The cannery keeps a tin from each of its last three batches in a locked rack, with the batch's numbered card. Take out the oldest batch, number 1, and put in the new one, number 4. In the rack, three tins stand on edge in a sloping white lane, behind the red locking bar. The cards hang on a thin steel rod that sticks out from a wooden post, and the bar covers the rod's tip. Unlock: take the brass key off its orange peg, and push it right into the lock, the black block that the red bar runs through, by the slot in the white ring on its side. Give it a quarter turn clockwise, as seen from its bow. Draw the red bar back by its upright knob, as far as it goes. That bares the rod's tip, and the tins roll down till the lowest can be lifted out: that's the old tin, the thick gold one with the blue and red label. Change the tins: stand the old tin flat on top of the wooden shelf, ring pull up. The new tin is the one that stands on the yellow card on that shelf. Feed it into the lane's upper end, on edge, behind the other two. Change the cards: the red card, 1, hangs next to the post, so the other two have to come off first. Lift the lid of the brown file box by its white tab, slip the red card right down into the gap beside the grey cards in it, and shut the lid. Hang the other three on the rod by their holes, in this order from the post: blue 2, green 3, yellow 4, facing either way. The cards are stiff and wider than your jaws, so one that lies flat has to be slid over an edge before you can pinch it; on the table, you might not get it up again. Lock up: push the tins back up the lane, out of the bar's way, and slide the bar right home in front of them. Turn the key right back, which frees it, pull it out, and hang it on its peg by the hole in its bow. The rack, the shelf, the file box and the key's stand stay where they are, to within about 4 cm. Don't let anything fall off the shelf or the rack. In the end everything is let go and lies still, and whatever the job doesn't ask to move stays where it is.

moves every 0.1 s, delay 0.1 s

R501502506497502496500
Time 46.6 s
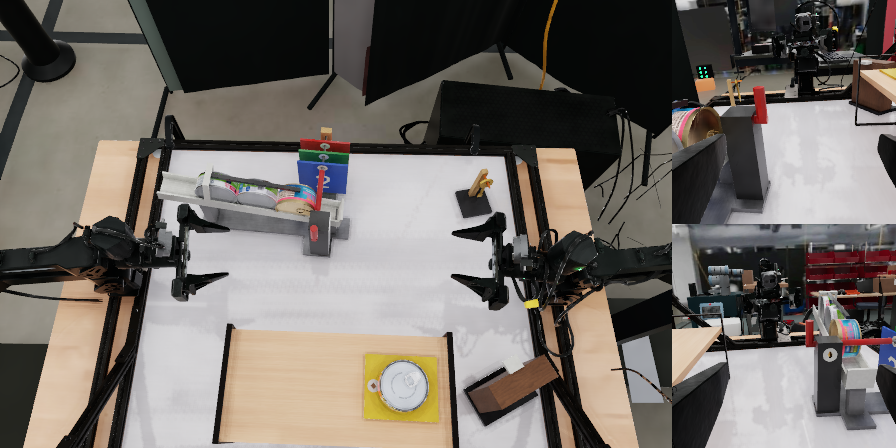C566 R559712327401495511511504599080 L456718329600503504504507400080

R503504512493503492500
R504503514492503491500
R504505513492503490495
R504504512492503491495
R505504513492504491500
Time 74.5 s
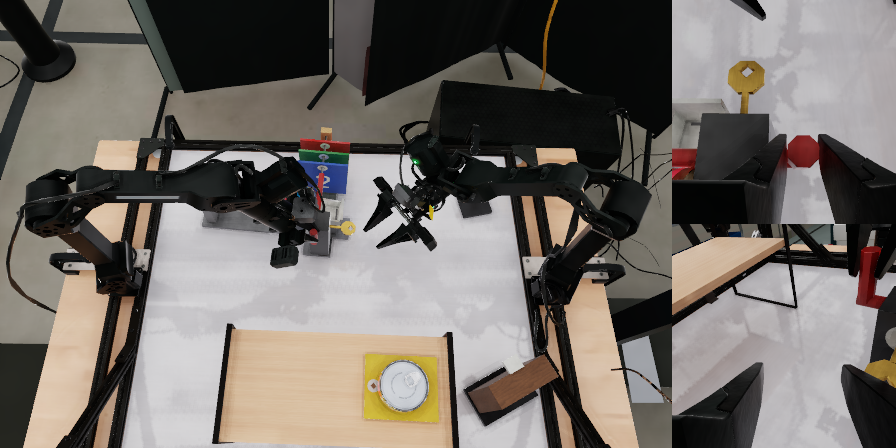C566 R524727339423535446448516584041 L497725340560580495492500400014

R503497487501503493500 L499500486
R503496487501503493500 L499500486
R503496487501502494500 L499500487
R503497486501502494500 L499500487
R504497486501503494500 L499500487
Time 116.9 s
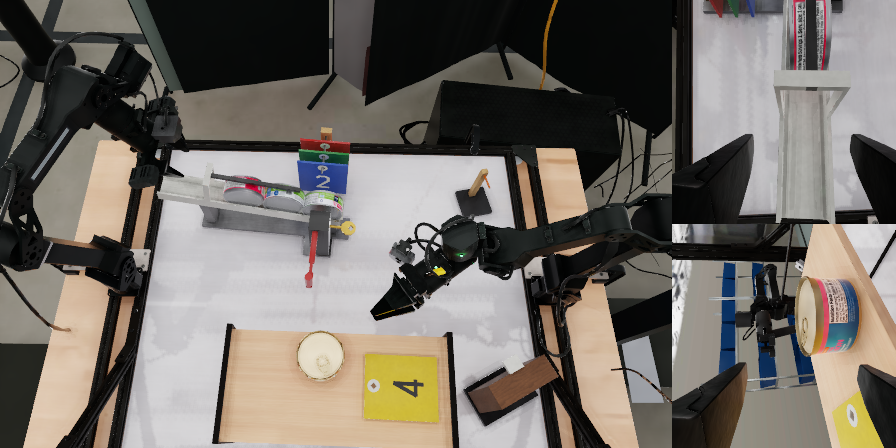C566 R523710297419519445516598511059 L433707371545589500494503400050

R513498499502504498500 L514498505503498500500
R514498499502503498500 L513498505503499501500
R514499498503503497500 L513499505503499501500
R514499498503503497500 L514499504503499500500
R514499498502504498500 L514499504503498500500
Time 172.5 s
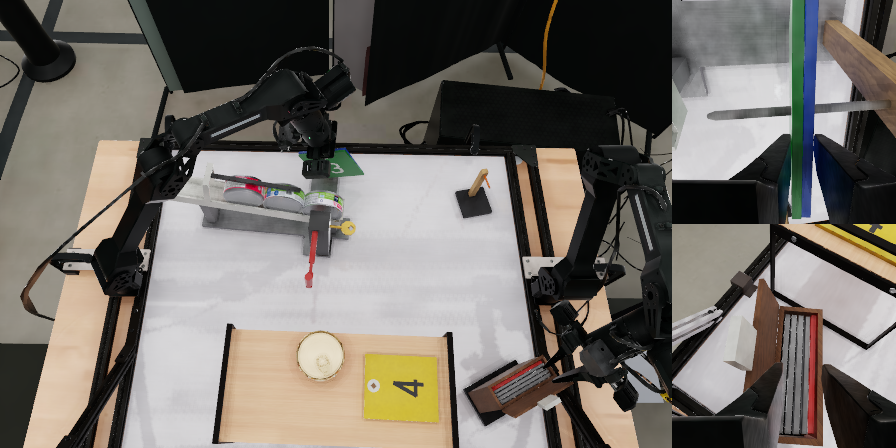C566 R596713274440574469448494585020 L504730391530595509507488599010

R501490490500498506500 L500499500500500500513
R501490489500498506500
R501493487500498507500
R501495486500499507500
R501498486501499507506 L496497499499500498500
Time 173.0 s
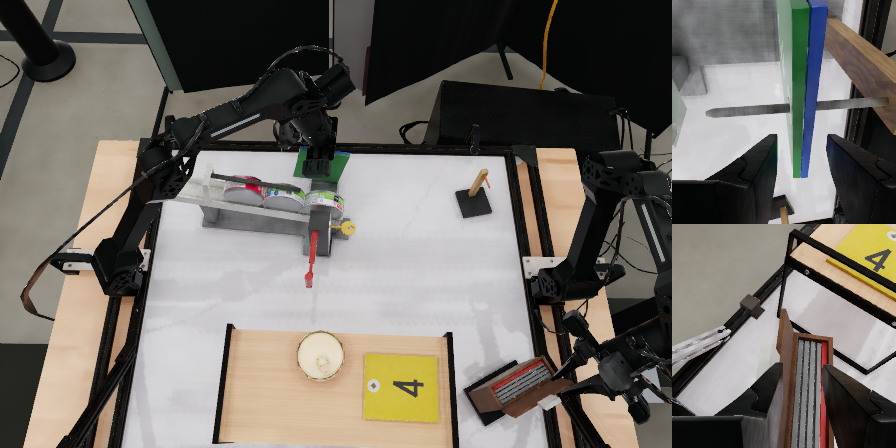C566 R597708268434567466446488583020 L504729391531595509508488599024

R501499486501499506506 L493491499499500496500
R501501486501499506500 L491488500500500496500
R501500487501499506500 L492487499500500496500
R500501488501500505500 L492489499500500496500
R500500493501500503500 L494492499499500497500
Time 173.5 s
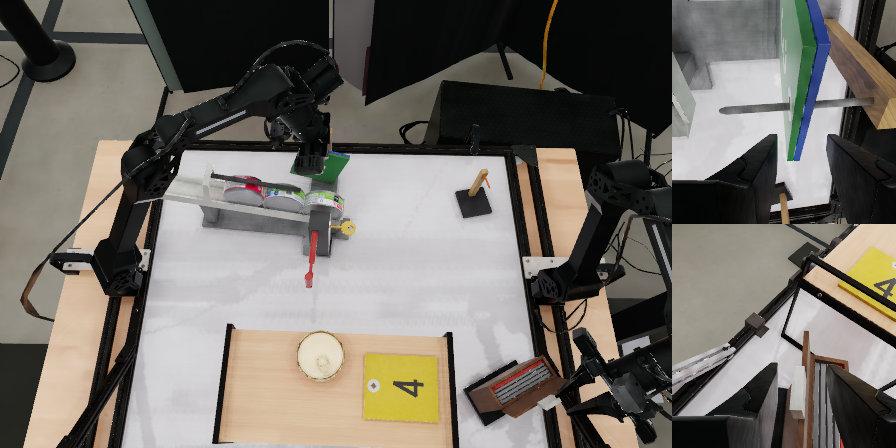C566 R597708262427560466446481582025 L501725390536593509507488599024

R500500498 L495493499500500498500
R499506502 L494491498502505499500
R498511503 L492490495505510500500
R498512503 L494491494507516501500
R498510503 L495494494508518501500
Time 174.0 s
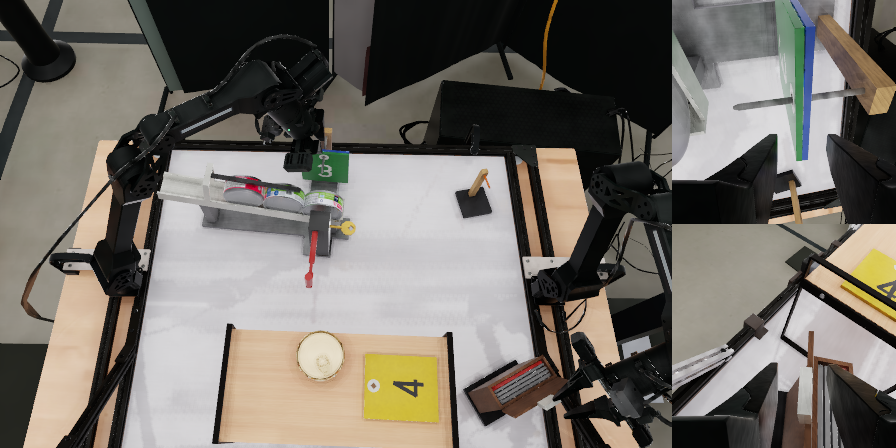C566 R597711261426559467447479582025 L498720389539592508516484598024

R498511504 L497496494509519501500
R498514504 L498497493509519501500
R498513504 L498498494508518501505
R499510503 L498498494508518501505
R498505505494503498500 L499498494508519501505
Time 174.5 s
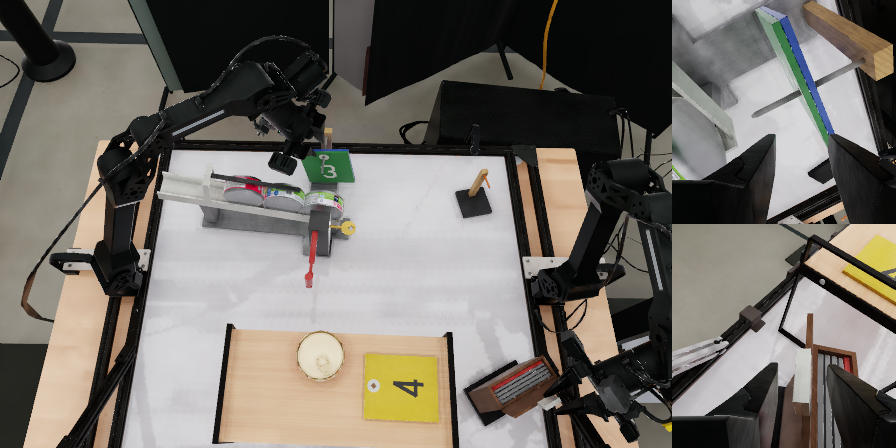C566 R596717263426559467447479582025 L497718386541591507546472584027

R496500507487507495500 L499497494509519501500
R495498509484509493500 L499499493509519501500
R496498509484508493500 L498499493509519501500
R496499509485508493500 L498499494509519501500
R496500509485508493500 L499498494509519501500
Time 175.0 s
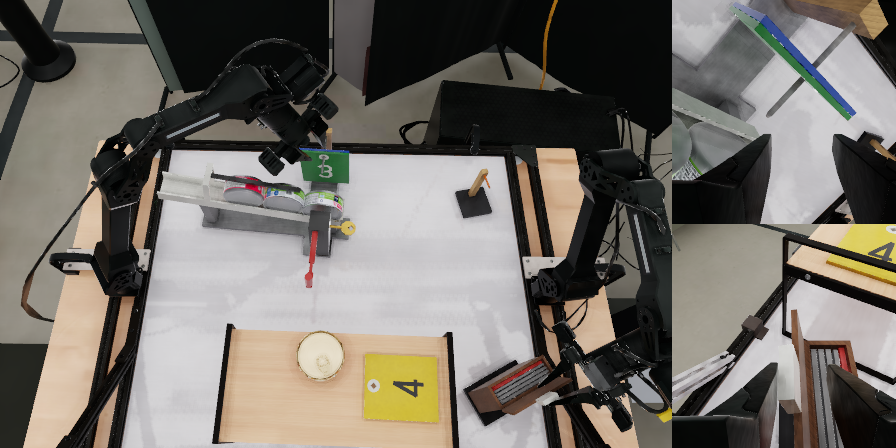C566 R594717267427558463456502590025 L496717383542590506571463560030

R495501509485508493500 L499497494508518501500
R495501509485509493500 L499498493508519501500
R495502509484509492500 L499498493509519501506
R495503509484508492500 L498498494509519501506
R495505509485508492500 L498499494509519501505
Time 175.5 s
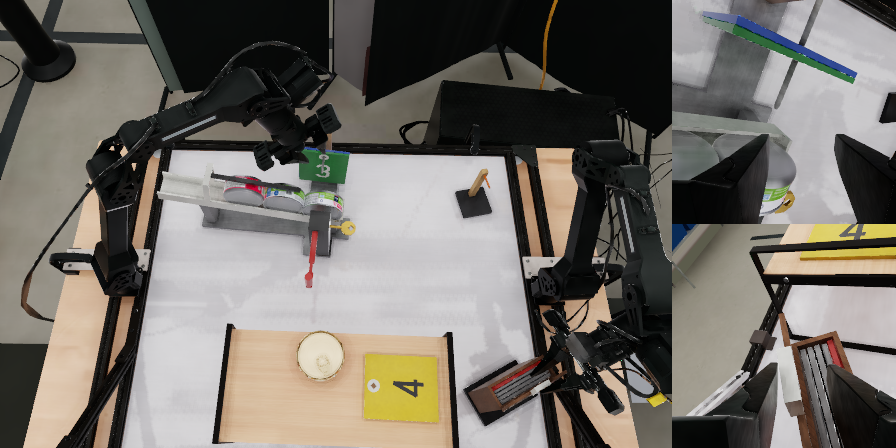C566 R591717271429556458472532591025 L496716380543590504586458528034

R496505509485508492500 L498498494509518501500
R496506509485508492500 L498499494508518501500
R496507508486508492500 L499498493508519501500
R496508507486508492500 L498498494508519501500
R496508507485507492500 L499498494509519501500
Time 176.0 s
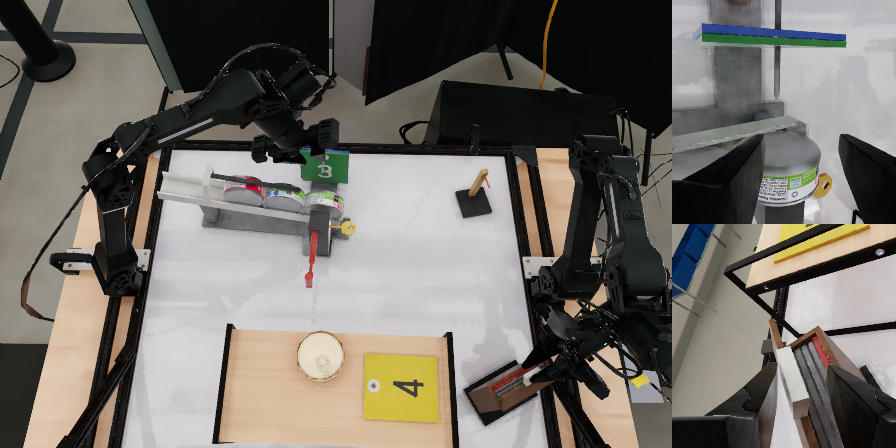C566 R589719275430555454490556582025 L495715377543590502590457492037

R496509507485507492500 L499498494509518500500
R497509507486507492500 L498498493509519500500
R497511506486507492500 L498498493508519501506
R497511506485508491500 L499498494509519501506
R497511505485508491500 L499498494509518501505
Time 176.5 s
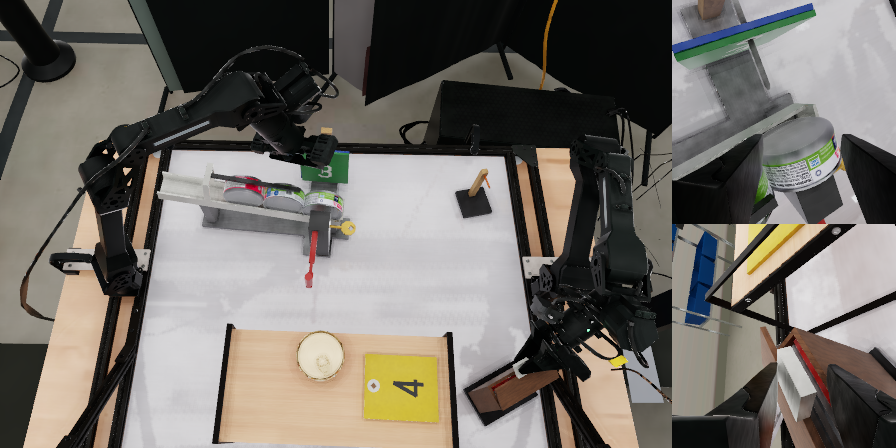C566 R587724279431552450510575565026 L495714374543590500582461457041

R498511504485507491500 L499498494509519501500
R498512503486507492500 L498498494508518501500
R499511502487506493500 L498498495507516500500
R500509501490504494500 L499499497505511500500
R500508501494502496500 L499500496505511501500
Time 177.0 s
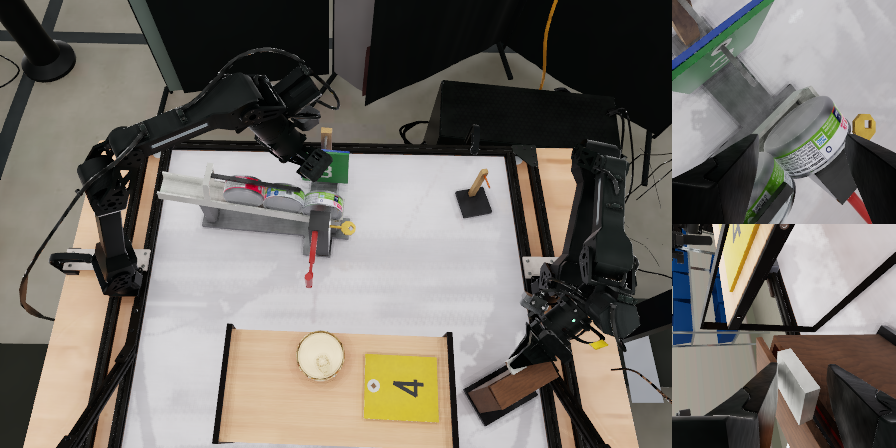C566 R586728280431548446527586542026 L494713371542591499565469430044

R500509501498501498500 L499499496505511500500
R500508500498501499500 L499499496505511500500
R500506500 L499499498504508500500
R500503500 L499498496505511501500
L499499495507514501500
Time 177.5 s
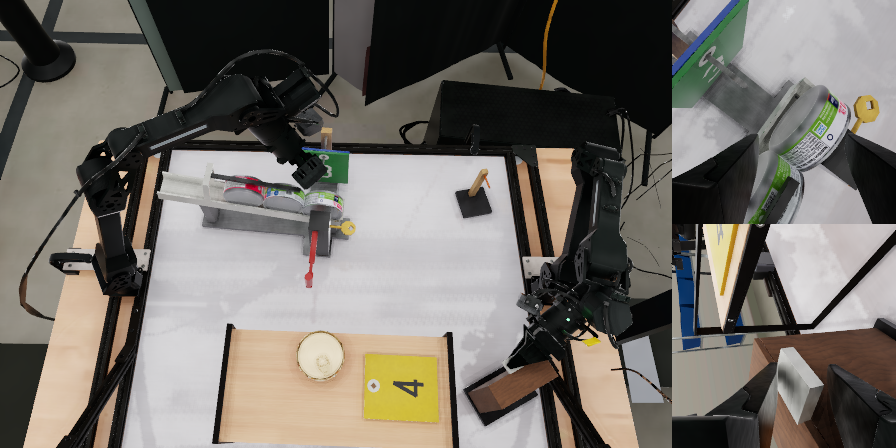C566 R586731280432547444530588537026 L494712369542591498551474418044

L499499496505511500500
L499499497505510500506
L499499497506512501506
L499499496506512501500
L499499496506512501500
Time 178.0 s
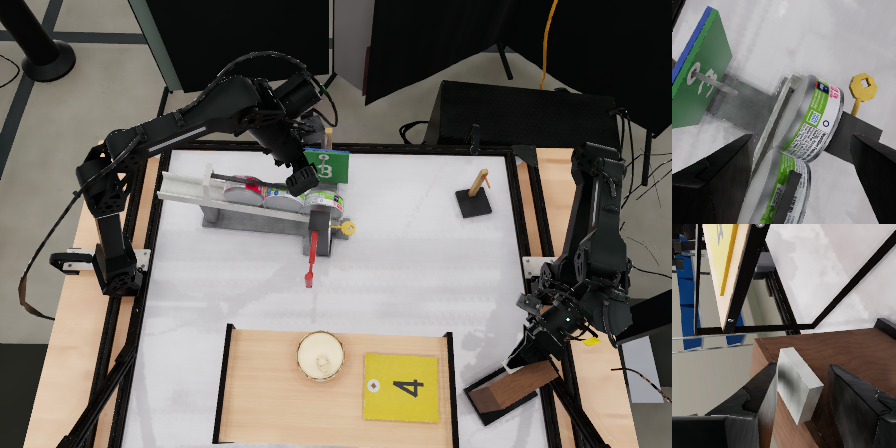C566 R586731280432547444530588537026 L493712367541591497532483407050

L499500496506513501500
L499499496505512500500
L499499496505512500500
L498498496506513500500
L499498496506513500500
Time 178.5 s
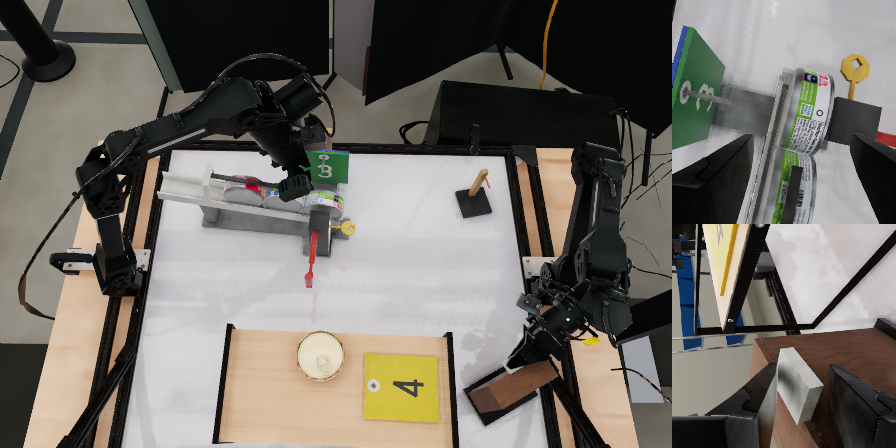C566 R586731280432547444530588537026 L493711365540592496512491401050

L499499496506512501500
L499499496506513501500
L499500497504509500500
L500500500502503500500
L500500500
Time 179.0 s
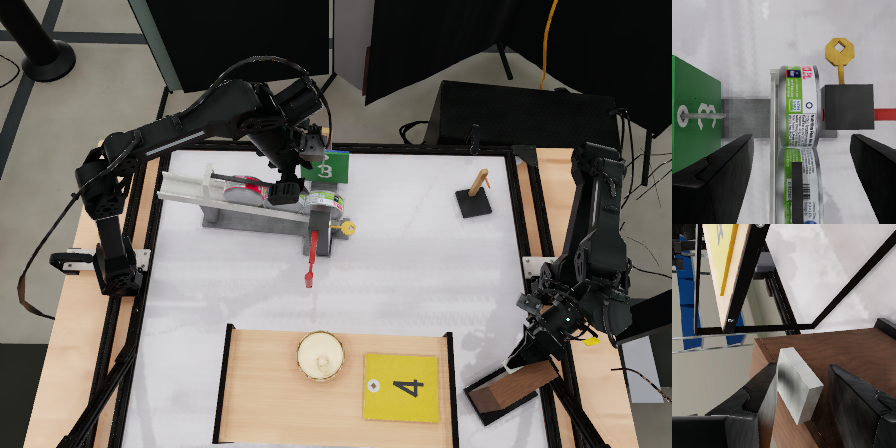C566 R586731280432547444530588537026 L493711363539592496491499400050

hold
hold
hold
R500498500
R500496500
R503496505
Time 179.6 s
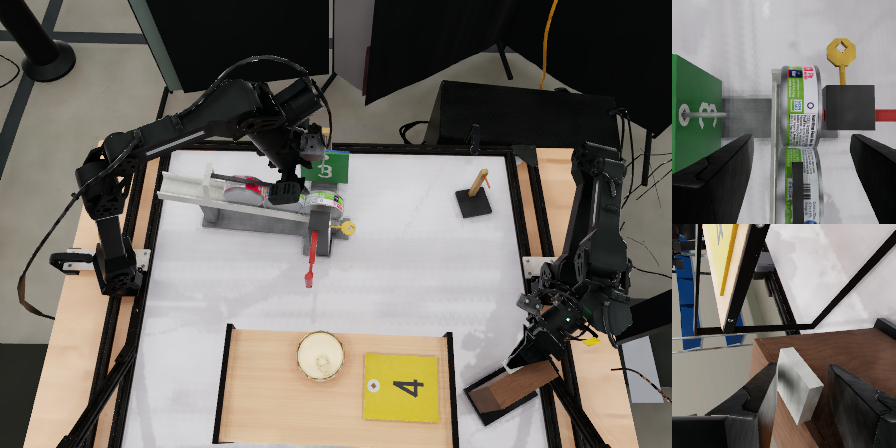C566 R586731280432547444531588537026 L493710363539592497492500400050

R506496510
R508497513
R508497513
R505498507
R498494504506496501500
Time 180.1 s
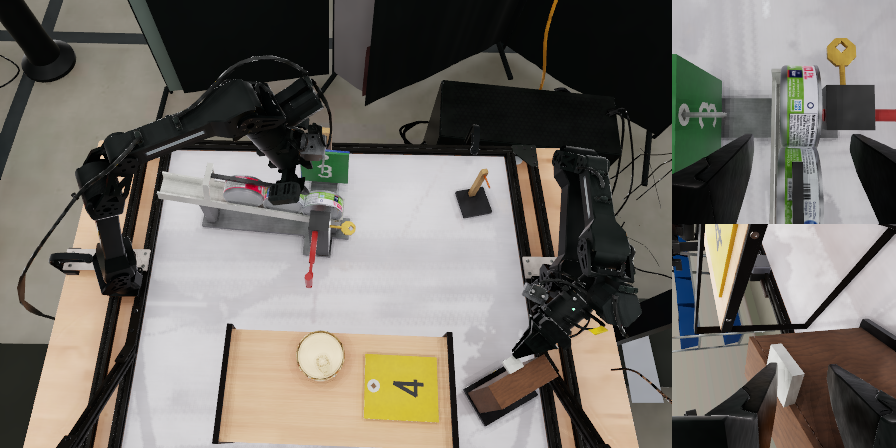C566 R589730285432548445531587538026 L493710363539592496492500400050

R493490503513491502500
R491488500514488503500
R491490496513488503500
R489491496513490503500
R489491495512489503500
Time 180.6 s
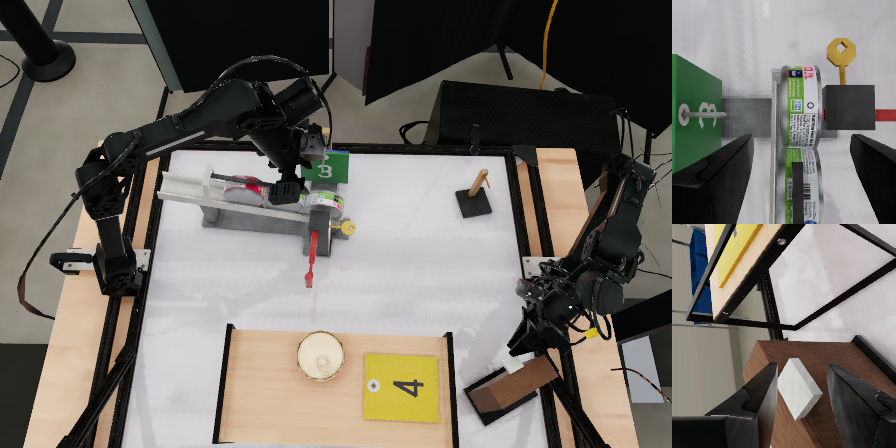C566 R586726286438557445520579558026 L493710363539592497492500400050

R487491494513489504500
R486489493515488504500
R485487493515487505506
R485487494515487505506
R486490494513488504505
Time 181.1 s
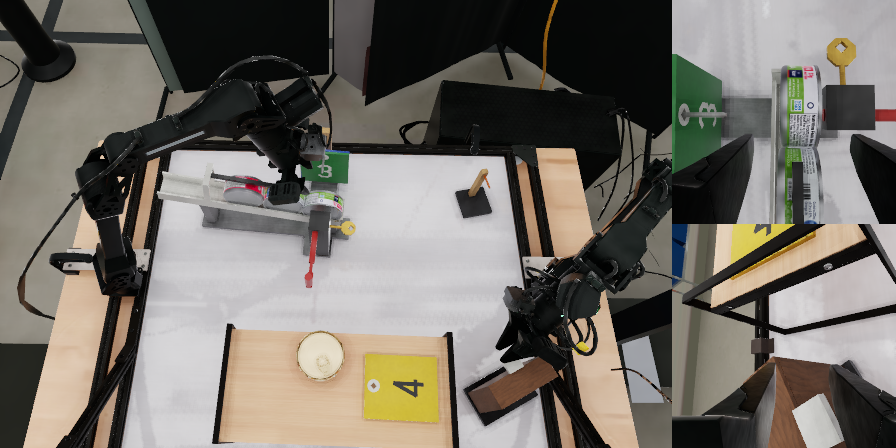C566 R579721283445566449501562578029 L493710363539592497492500400050

R487492494512490503500
R489494495510492503500
R490493494509491503500
R488494495510490503500
R489495495509490502500
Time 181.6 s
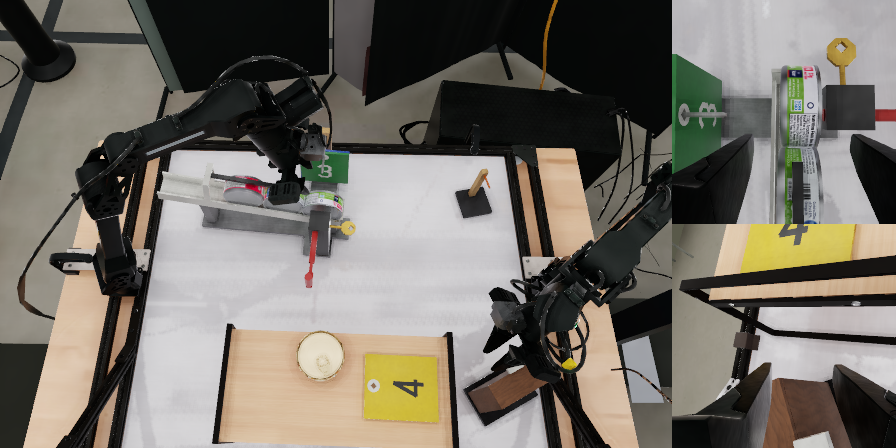C566 R573719280450574454485545588032 L493710363539592497492500400050

R489495495509490502500
R488495494509489502500
R488495494508490502500
R488495494508490502505
R487496494508489501505
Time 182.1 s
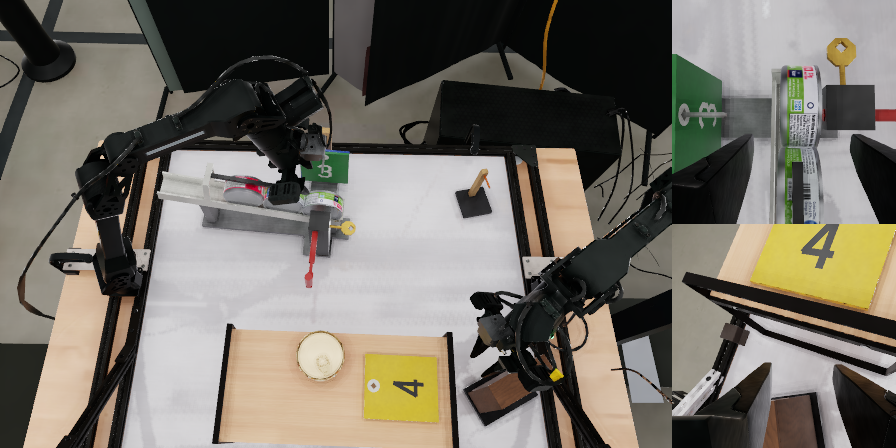C566 R567717277456579457467530589033 L493710363539592497492500400050

R487496494507489501500
R488497494506488501500
R488498493506488501500
R487497493506488501500
R487498493506487500505
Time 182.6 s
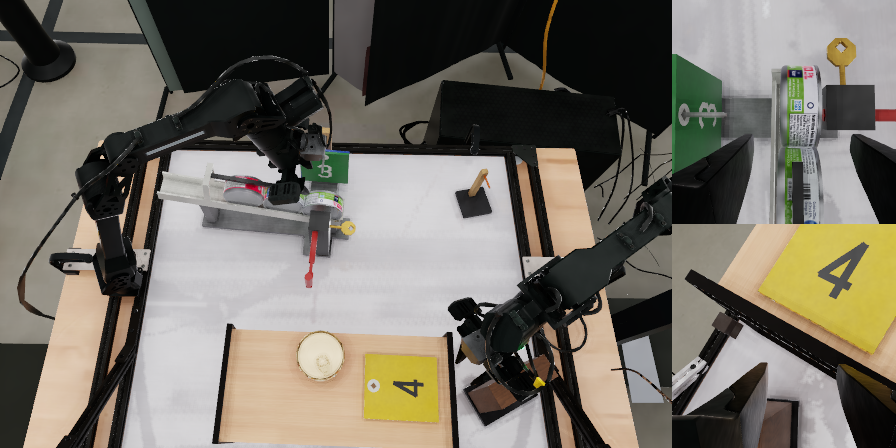C566 R561716274464584459449519584036 L493710363539592497492500400050

R487499493505487500505
R487500493505488500500
R487500494505488500500
R487499493504487499500
R488500493504488499500
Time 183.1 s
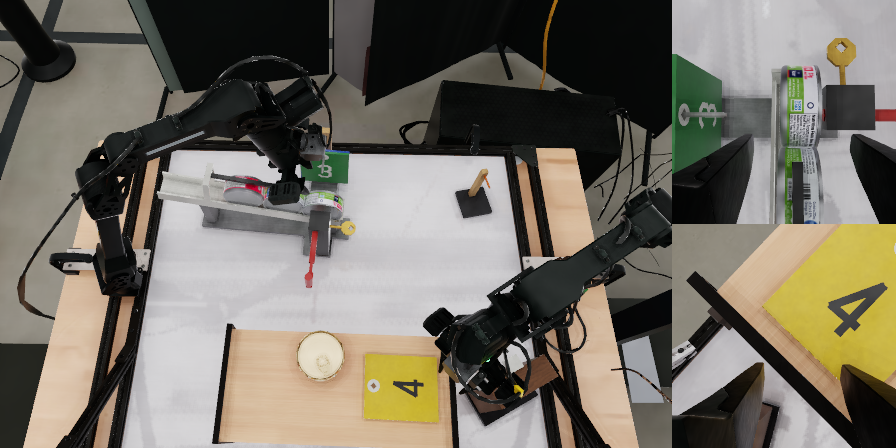C566 R555716271474588460432513572041 L493710363539592497492500400050

R487500494504488500505
R487501494504487500505
R487501494504487500500
R487500494504488501500
R487501493504488500500
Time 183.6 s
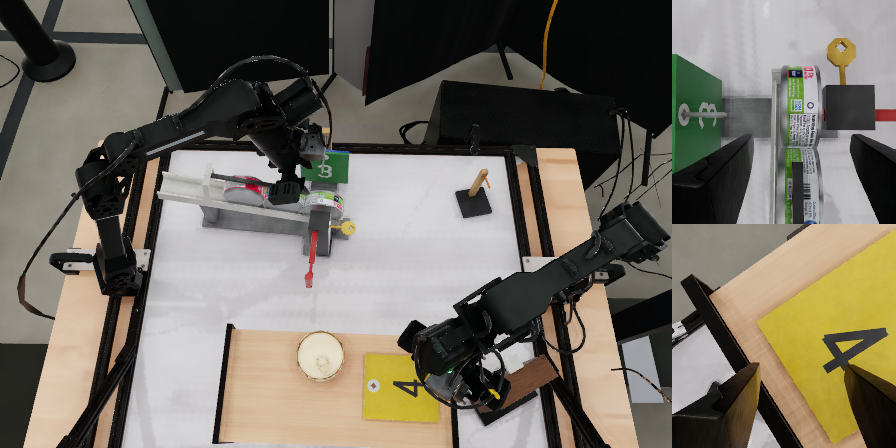C566 R549717268484591461418509556045 L493710363539592497492500400050

R487501493503488500500
R487501494503488501505
R488501494503488501505
R488501495503488501500
R492501497502492501500
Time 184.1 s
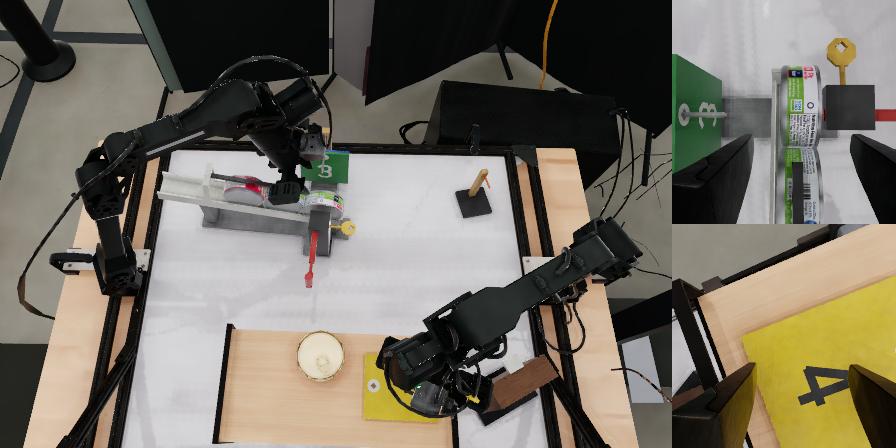C566 R542718265492593464408507538049 L493710363539592497492500400050

R492500497502494501500
R492501496502493501500
R491501496502492501500
R492501497502493501500
R493500497501494501500
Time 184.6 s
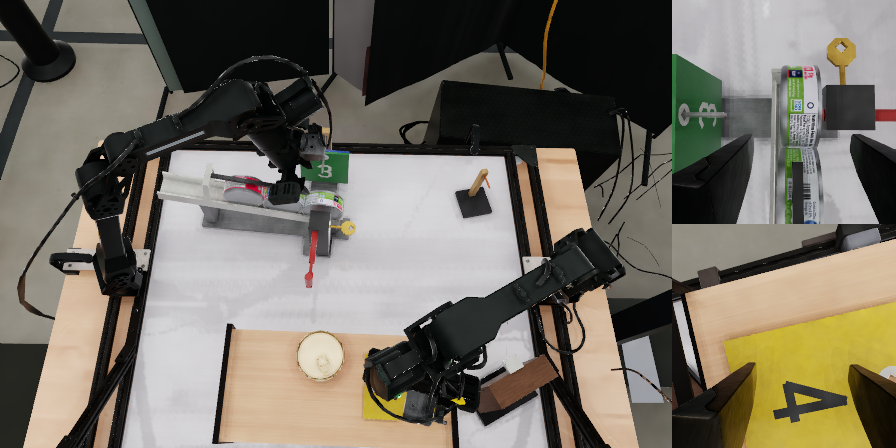C566 R539719263495594466403504525049 L493710363539592497492500400050

R494501497501494501506
R494501497501494501506
R495500498501495501500
R495500498501496501500
R495500498501496501500
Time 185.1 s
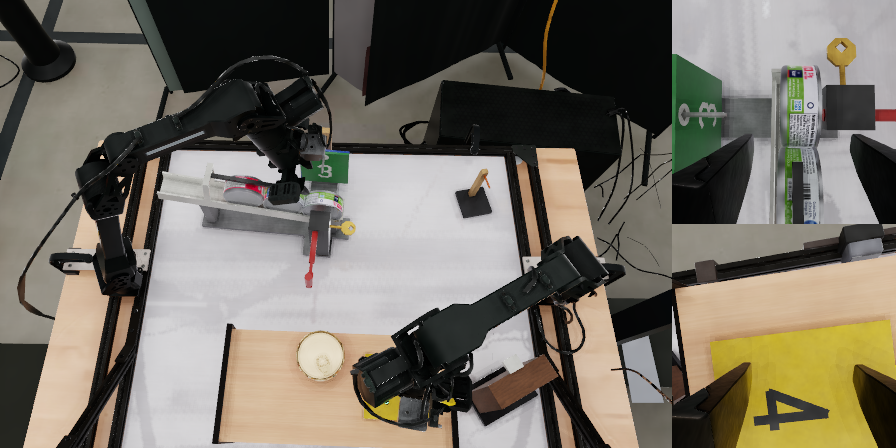C566 R536720262498595467401503516054 L493710363539592497492500400050

R495500498501496501500
R495500499501496501500
R495500498501496501500
R496500498501497500500
R496500499501497501500
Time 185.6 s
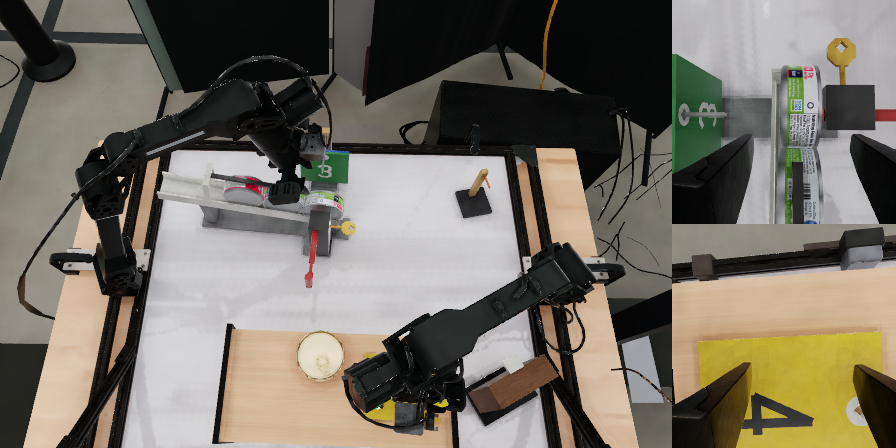C566 R534721261499595469400502509054 L493710363539592497492500400050

R495501499501496501500
R495500498501496501500
R495500498501496501500
R497500499
hold
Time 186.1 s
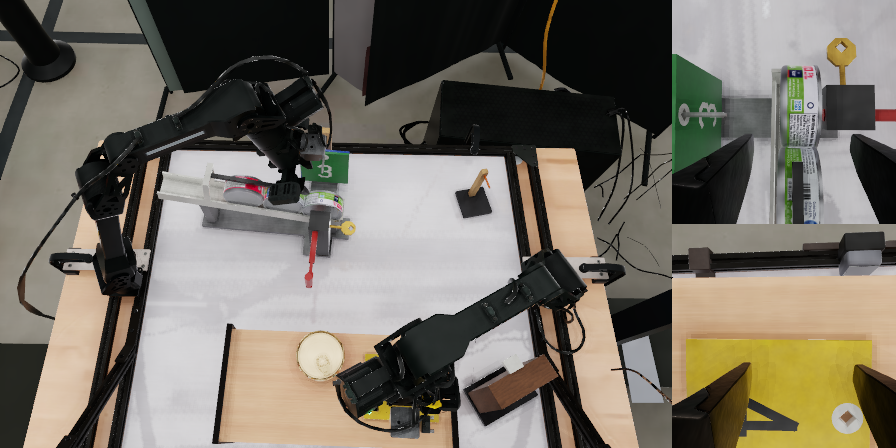C566 R532721261500596470400501503054 L493710363539592497492500400050

hold
hold
R499503495
R499507490
R499509487
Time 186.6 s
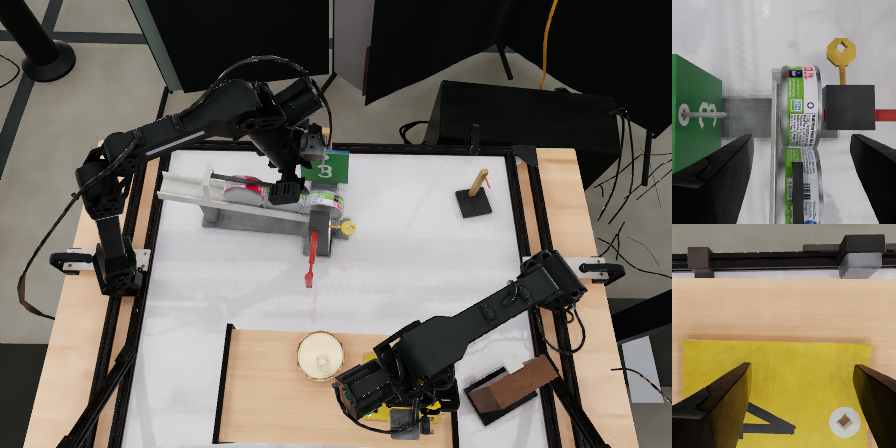C566 R531722260500596471400501502054 L493710363539592497492500400050

R499508488
R499508489
R498508488
R498506489
R499509494
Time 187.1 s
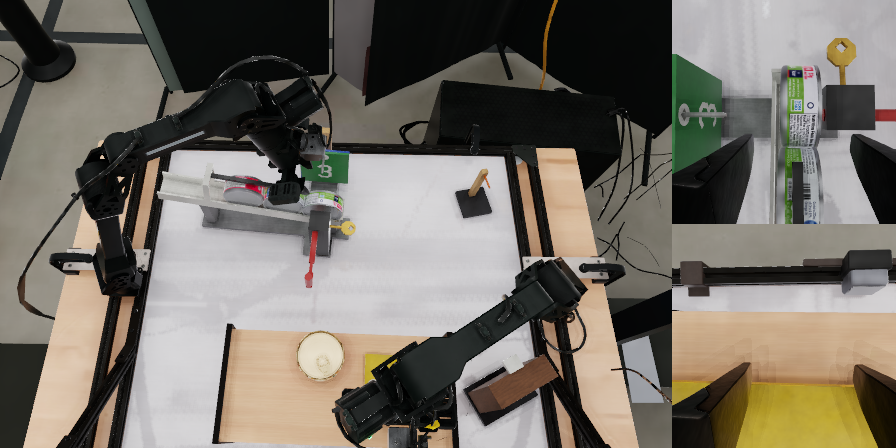C566 R531726254500596471400501502054 L493710363539592497492500400050

R500512498
R499509506499503500500
R498503512499505500500
R498501512500504500500
R497501512500507500500
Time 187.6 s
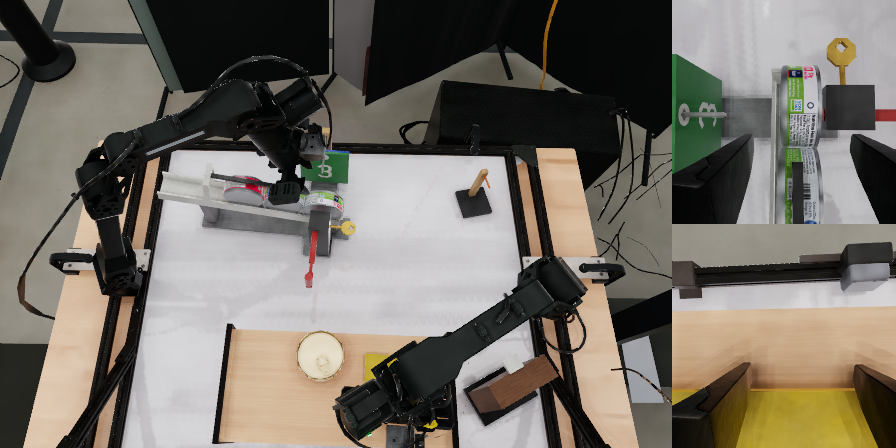C566 R531729255499595470400501506054 L493710363539592497492500400050

R496501513500512499500
R495501512500511499500
R495501513500512500500
R496500514500512500500
R497501512500511500500
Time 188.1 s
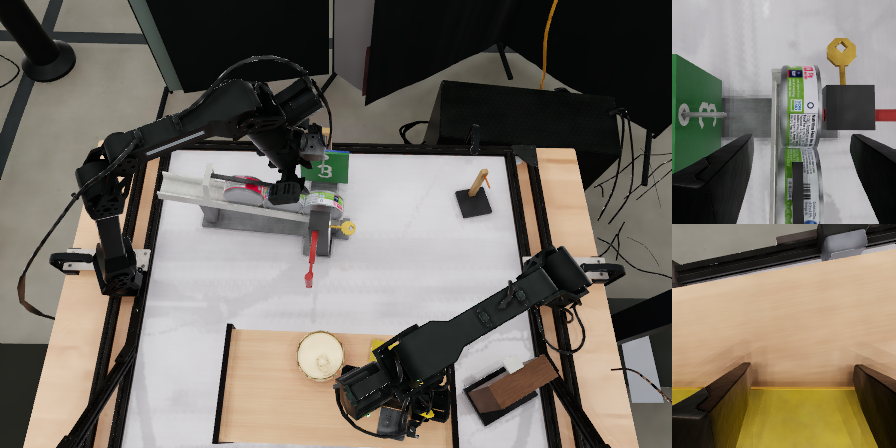C566 R529729261494595470403501523054 L493710363539592497492500400050

R498501513500511500500
R499501513500512500500
R498501512500511499500
R499501512500511499500
R500501512500511500500
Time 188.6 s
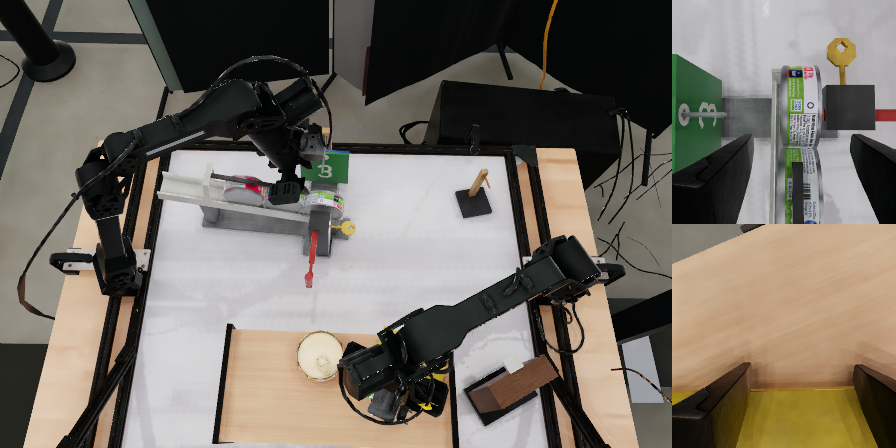C566 R528729267488595472409501542054 L493710363539592497492499400050

R500501512500511500500
R500501509500507500500
R501501508500506500500
R501501508500507499500
R500501509500508499500
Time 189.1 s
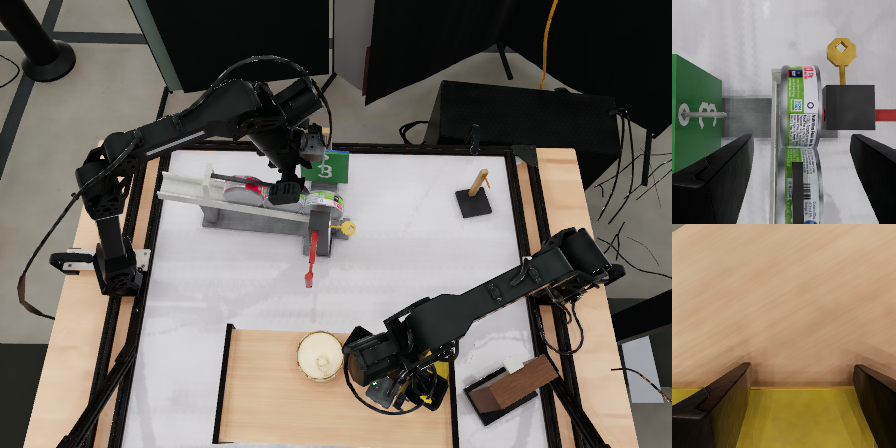C566 R528729272484595474416501554054 L493710363539592497492499400050

R500501508500507500500
R501501507500506500500
R501501504500503500500
hold
R499490499
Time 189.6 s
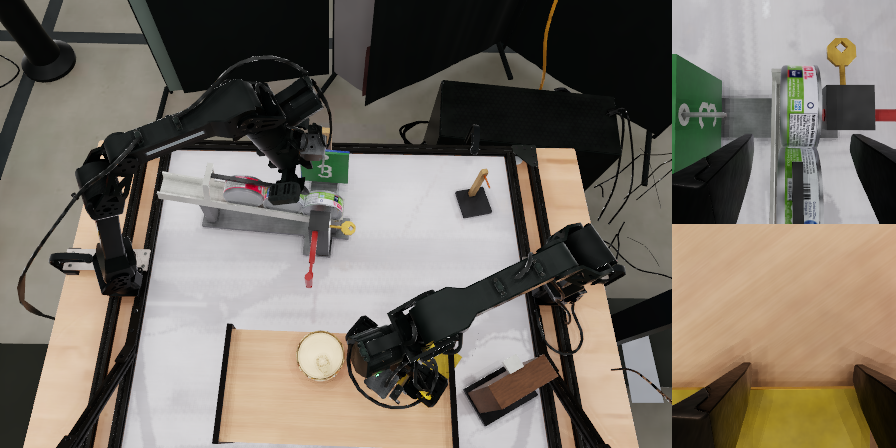C566 R528729274482595476422501562054 L493710363539592497492499400050

R498479497
R498483498
R499494499
hold
hold
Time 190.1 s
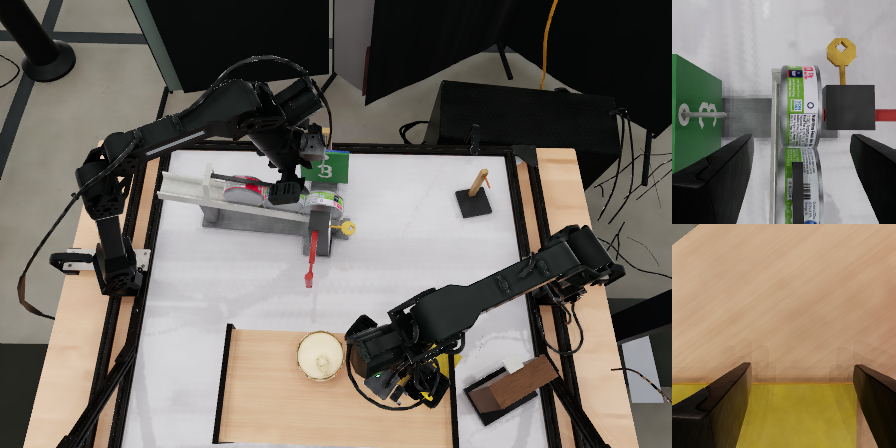C566 R527724274482595476421501562054 L493710363539592497492500400050

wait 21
R502498503493505499500
R504497505486509499500
R505498507483511498500
R505497506483511498500
R505496507482510498500
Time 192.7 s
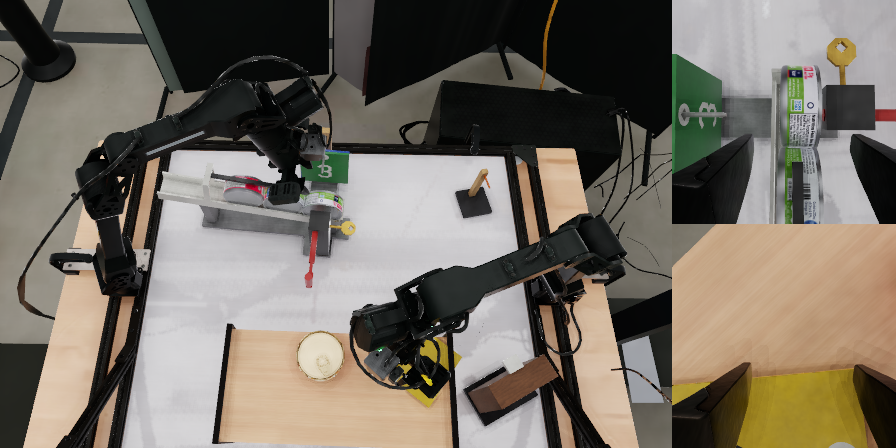C566 R529723276480590462430514570054 L493710363539592497492499400050

R505496507482510499500
R505496508482510499495
R505496508482510498495
R506496508482510498494
R506495509482509498500
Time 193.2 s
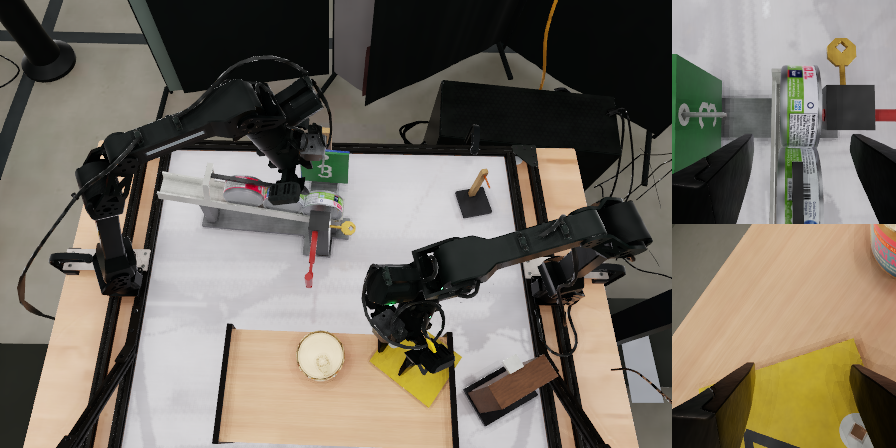C566 R531721280473576441445538574050 L493710363539592497492499400050

R506495509482509498500
R506495510482509498500
R507496511482509497500
R507496511481508497500
R506496511482508498495
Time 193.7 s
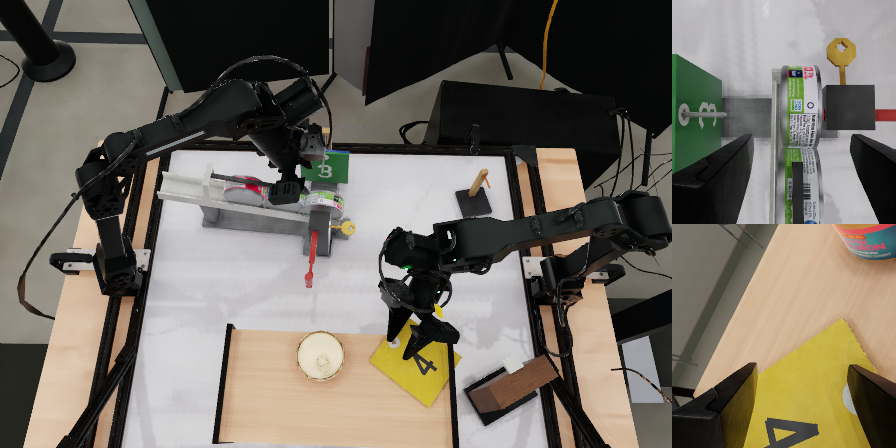C566 R534719285464556425459563567048 L493710363539592497492499400050

R507495511482508498495
R507495512483507497495
R507496512483507497500
R507498512483507497500
R507499511483506496500
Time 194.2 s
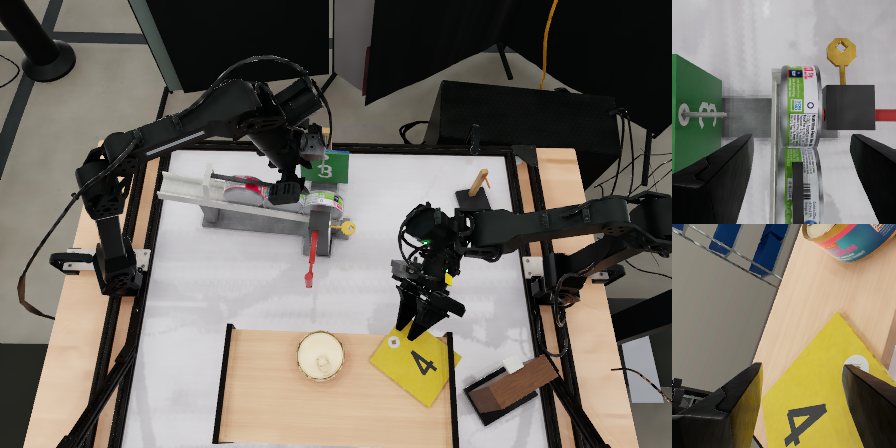C566 R537717291454534418471582550042 L493710363539592497492499400050

R507500512484506495500
R507501512485506496500
R505501507491504498500
R505502506492503497494
R505503507491503496494
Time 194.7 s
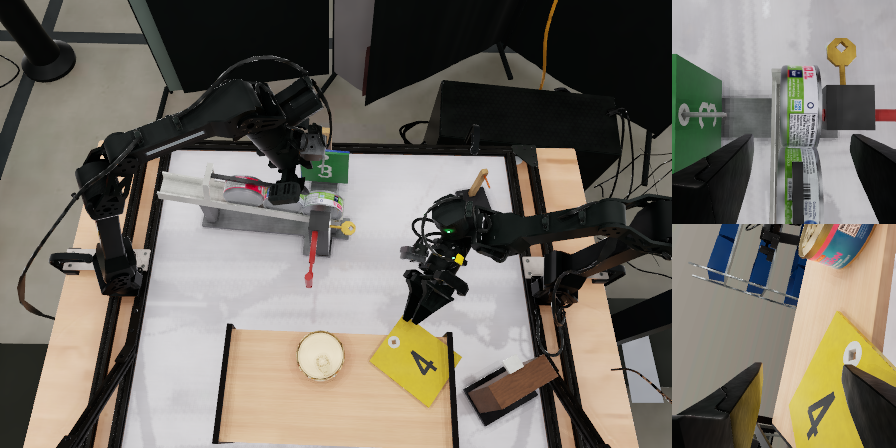C566 R540716296447517417481593531041 L493710363539592497492499400050

R504503507491503496500
R504502506492502497500
R504504506493502497500
R504505506493502496500
R504504505493501496500
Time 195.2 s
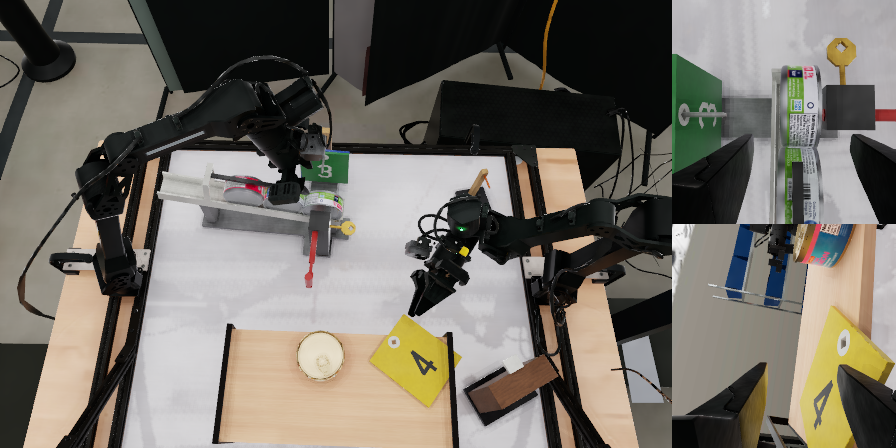C566 R542718300444509418488598518037 L493710363539592497492499400050

R503504505494501497500
R502502504496501498500
R502503503497501498494
R503503502497501498494
R503504503496501498500
